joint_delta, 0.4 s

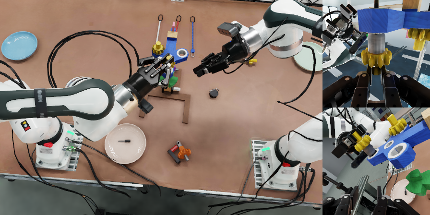R joints 39 -28 -1 -149 79 105 -74, 172 -84 427, -49 83 -28, 71 19 -68, 37. L joints -50 -41 -32 -151 106 143 45, 165 24 505, 78 -63 2, 63 78 -1, 17. Camera -283 21 1153, 39 2 -92, 8 -100 1

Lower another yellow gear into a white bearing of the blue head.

R500500500500500500500499 L501505494496500493495483
